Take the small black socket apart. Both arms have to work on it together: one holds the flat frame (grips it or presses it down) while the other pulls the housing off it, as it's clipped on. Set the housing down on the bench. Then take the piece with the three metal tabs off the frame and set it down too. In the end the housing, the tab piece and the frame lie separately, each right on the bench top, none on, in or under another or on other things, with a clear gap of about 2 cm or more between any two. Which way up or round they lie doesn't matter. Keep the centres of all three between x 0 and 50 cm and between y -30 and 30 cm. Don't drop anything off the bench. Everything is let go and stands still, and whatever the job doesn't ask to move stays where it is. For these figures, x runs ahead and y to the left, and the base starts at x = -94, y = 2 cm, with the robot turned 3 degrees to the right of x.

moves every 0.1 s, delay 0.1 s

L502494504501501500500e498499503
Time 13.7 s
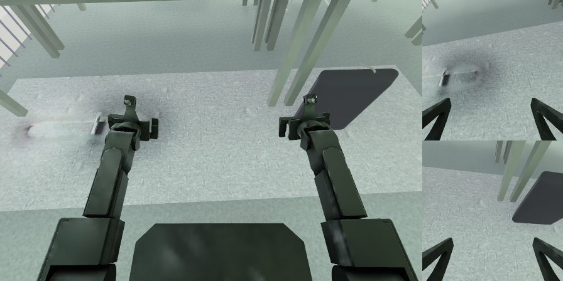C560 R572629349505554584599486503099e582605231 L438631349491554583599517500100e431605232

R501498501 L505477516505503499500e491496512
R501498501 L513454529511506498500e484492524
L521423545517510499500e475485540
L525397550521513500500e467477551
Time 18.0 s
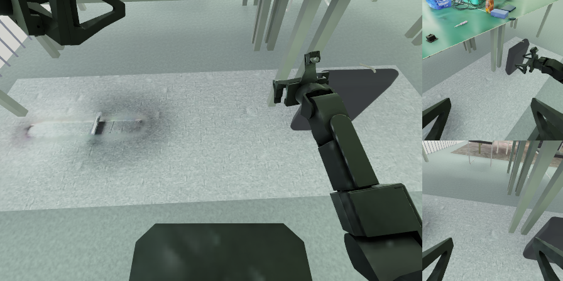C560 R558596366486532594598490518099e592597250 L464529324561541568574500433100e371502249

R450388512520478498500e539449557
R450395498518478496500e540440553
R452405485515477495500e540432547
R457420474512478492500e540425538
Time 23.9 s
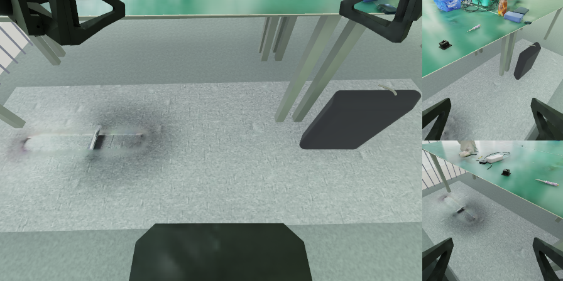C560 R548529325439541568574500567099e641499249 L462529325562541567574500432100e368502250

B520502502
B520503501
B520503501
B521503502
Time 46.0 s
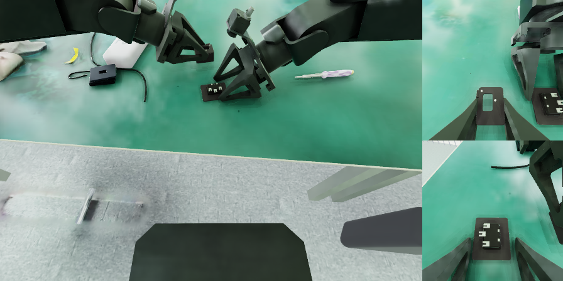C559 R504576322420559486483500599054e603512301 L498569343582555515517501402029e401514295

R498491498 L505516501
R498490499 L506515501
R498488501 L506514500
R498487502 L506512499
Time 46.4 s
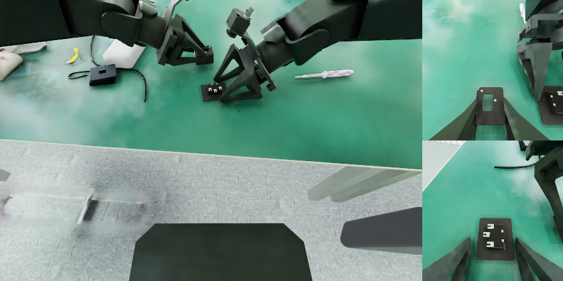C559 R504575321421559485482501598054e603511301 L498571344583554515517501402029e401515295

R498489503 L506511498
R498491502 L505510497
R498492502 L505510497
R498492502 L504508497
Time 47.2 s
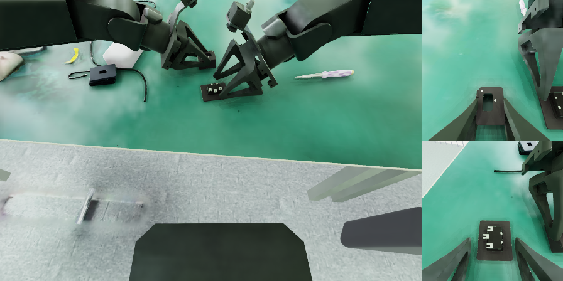C559 R504573321421559485482500598054e603510301 L499573344582555514516500401029e403516297

hold
hold
L500501500500500500517
L500501500500500500517
L500501500500500500514
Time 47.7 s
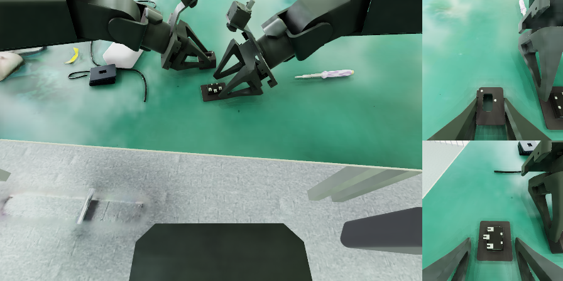C559 R504573321421559485482500598054e603509301 L499574344582555514516500401037e403517297

hold
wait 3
L498494500
R499500500 L496488499
R499500501500501500495 L493477499
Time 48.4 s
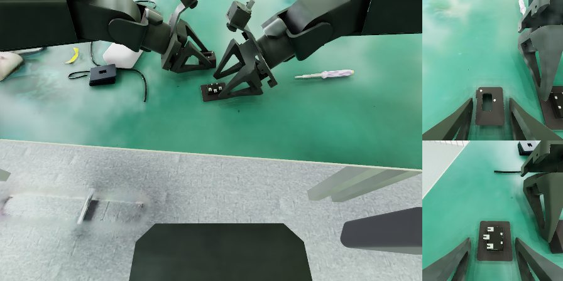C559 R504573321421559485482500598054e603509301 L499574343582555513516499401045e403516297

R499501501500501500495 L490467500
R499501501501500500491 L488459500
R499501501501500500494 L485462500
L487467499
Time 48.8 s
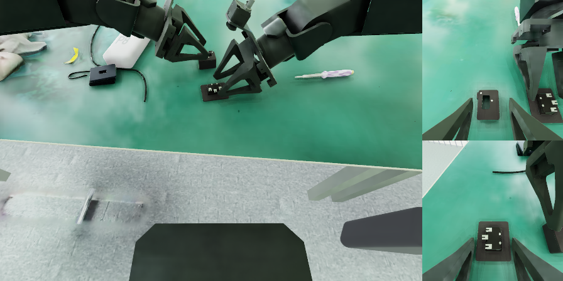C559 R504573322420559486483500599045e603509301 L498566343582556511515498401045e401512295

R499502500 L491471498
R499502500 L492474498
R499502500500501499500 L492476499
R499502500 L493482500
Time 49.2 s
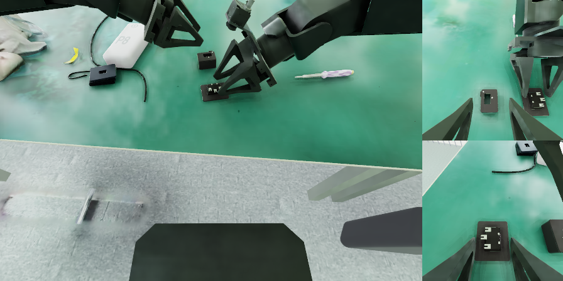C559 R504573322420559487484499599043e603509301 L495559343582556512515498401045e399508293

R499501498499499500495 L495487500
R499501498499499500495 L496490499
R499501500500501500490 L496490499
R499501500500500500490 L496490499
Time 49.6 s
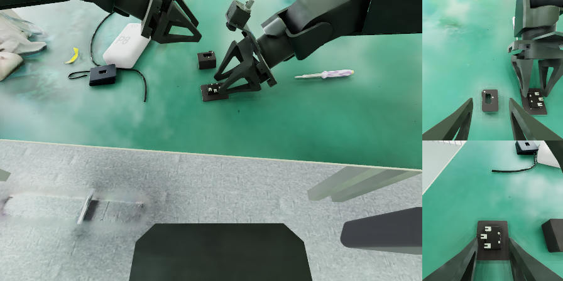C559 R504573322421559487484499599036e603509301 L495557343582556512515499401045e399507292

R499500498499499500490 L497492500
R499500500500500500490 L499495499
R499500500500500500490 L500498499
R499501500500500500490
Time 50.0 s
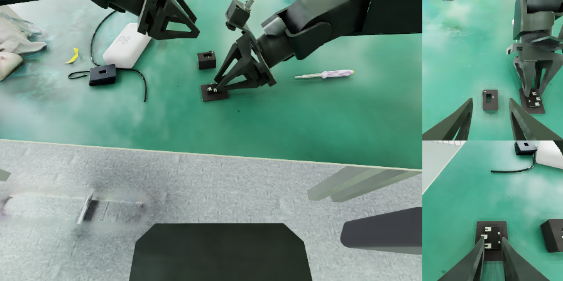C559 R504573322421559487484500599021e603509301 L494555342582555513516499401045e398507291

R499500500500500500490
R500500500500500500495
R500500500500500500495
R500497500500500500495
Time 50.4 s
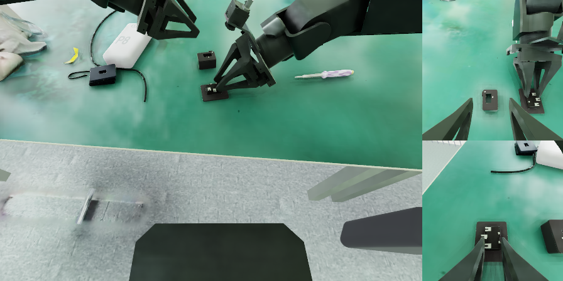C559 R503573322421559487484500599021e603509301 L494555342582555513516499401045e397506291

R500494500500500500505
R500493500
R500490500
R500488500
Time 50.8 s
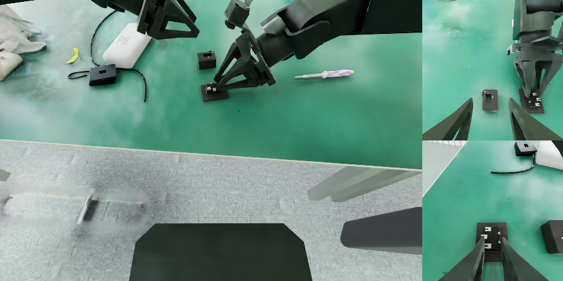C559 R503572322420559487484500599021e603509301 L494555342582555513516499401045e397506291

R500489500
R501492499
R501494500
R501495500
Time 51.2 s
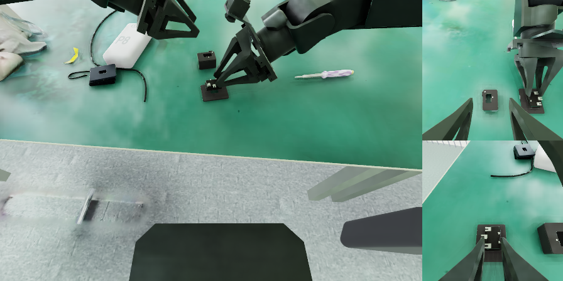C559 R503570322421559487484500599021e603507301 L494555342582555513516499401045e397506291

R500495500
R500495500
R501495500
R500496500
R501498500
hold
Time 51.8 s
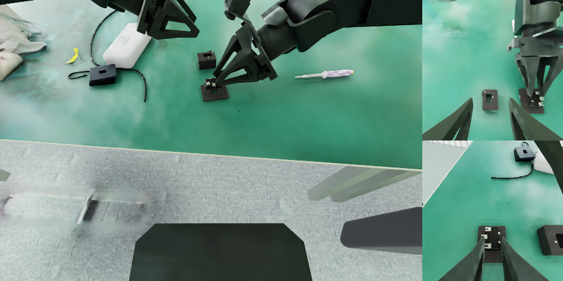C559 R503569322420559487483500599021e603507300 L494555342582555513516499401045e397506291

hold
hold
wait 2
R505500501
R510500501
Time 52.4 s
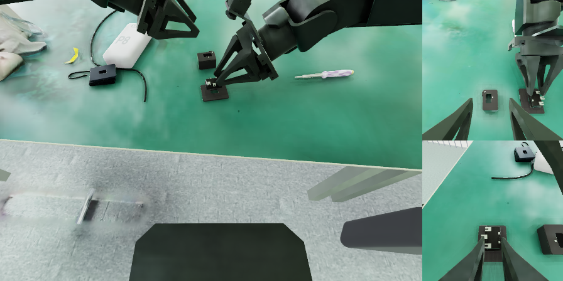C559 R503569322420559487483500599021e604507300 L494555342582555513516499401045e397506291

R520500503
R528499504
R532501506
R530504507
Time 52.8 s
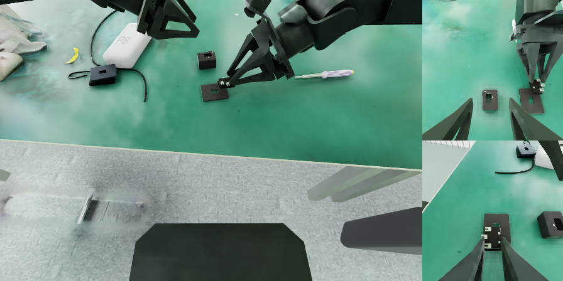C559 R511568321420559485482501598021e608507297 L494555342582555513516499401045e397506291

R520505506
R516509507
R515511505
R516512505
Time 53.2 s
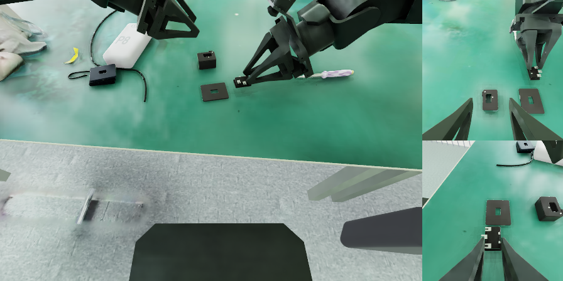C559 R518568322420559486482499598021e613507293 L494555342582555513516499401045e397506291

R513511505
R509513503
R507515502
R507517502
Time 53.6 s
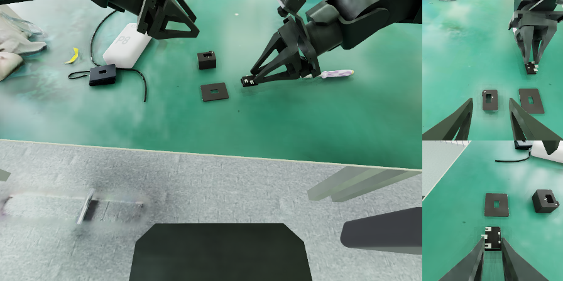C559 R522569323420559487483498598021e615507292 L494555342582555513516499401045e397506291

R507516502
R506515502
R505514502
R504512502
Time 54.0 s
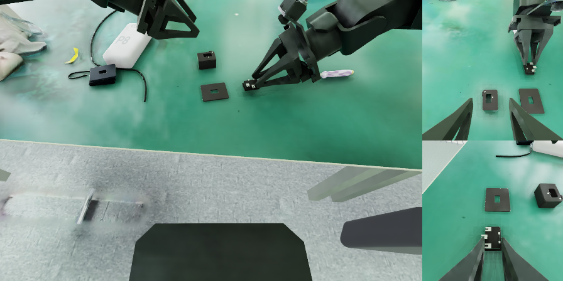C559 R523571323420559487483499598021e615508292 L494555342582555513516499401045e397506291

R503510502
R503509502
R503509502
R503509501
R503509501
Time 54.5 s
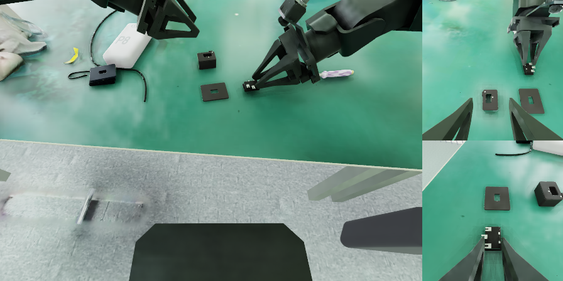C559 R523572323420559487483499599021e615509292 L494555342582555513516499401045e397506291

R502507501
R501504501
R500502500
hold
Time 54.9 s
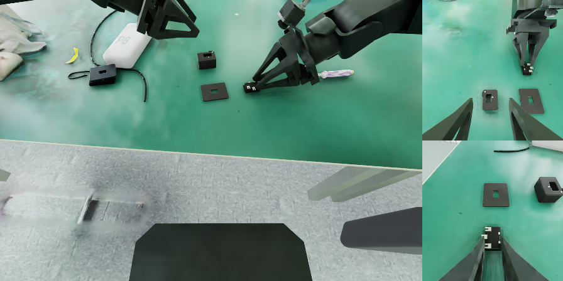C559 R523573324420559487484499599021e615510292 L494555342582555513516499401045e397506291

hold
hold
R500501499500500500517
R500500500500500500517
R499500499500500500512
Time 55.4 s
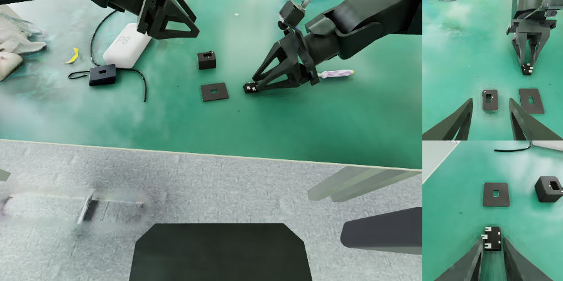C559 R524574324420559487484499599030e615510292 L494555342582555513516499401045e397506291

hold
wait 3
R502494500
R503489501
R506478502
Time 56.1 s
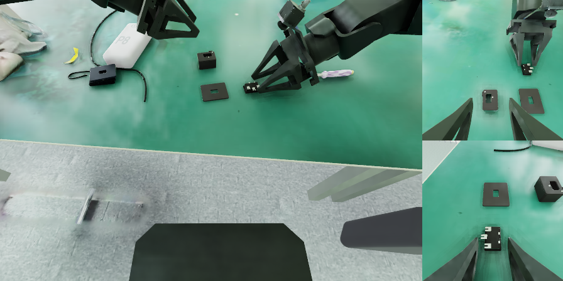C559 R523573323420559487484500599036e616509292 L494555342582555513516499401045e397506291

R510469504
R513462505
R514462504
R512468503
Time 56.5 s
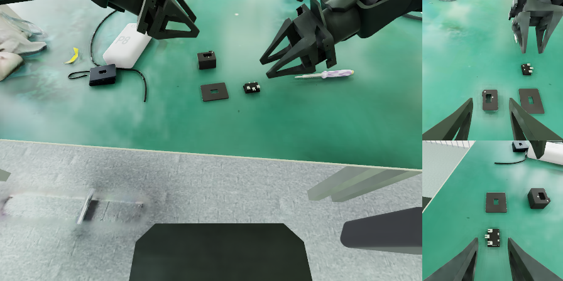C559 R526562324420558486483500599036e617504289 L494555342582555513516499401045e397506291

R511474504
R507486503
R505494505
R504498504
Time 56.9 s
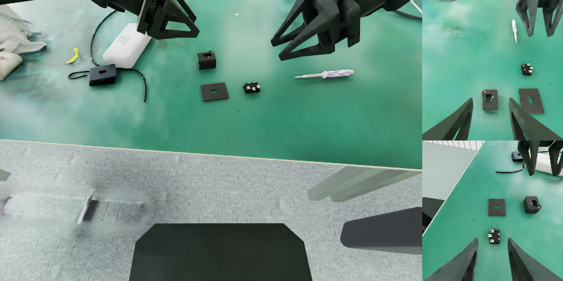C559 R529554323420558486483500598036e619499286 L494555342582555513516499401045e397506291

R503498503
R503498503
R503498503
R503498503
R502498502
hold
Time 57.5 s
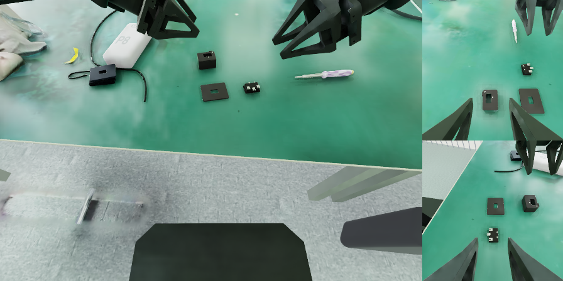C559 R529554324420559487483499599036e619498286 L494555342582555513516499401045e397506291

hold
hold
hold
hold
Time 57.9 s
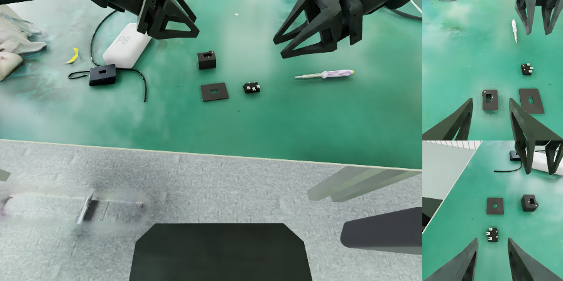C559 R529554324420559487484499599036e619498286 L494555342583555513516499401045e397506291

hold
hold
hold
hold
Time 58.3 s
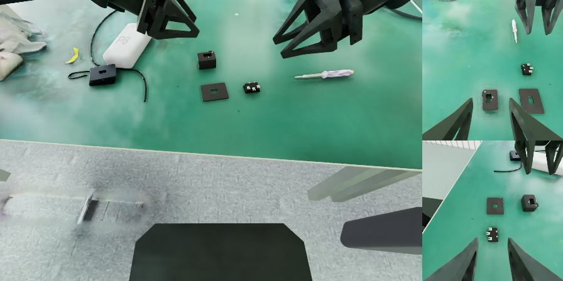C559 R529554324420559487484499599036e619498286 L494555342583555513516499401045e397506291

hold
hold
hold
hold
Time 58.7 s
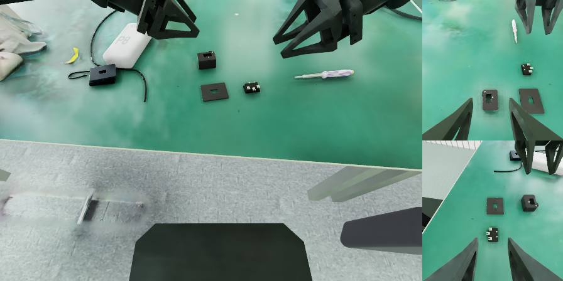C559 R529554324420559487484499599036e619498286 L494555342583555513516499401045e397506291

done
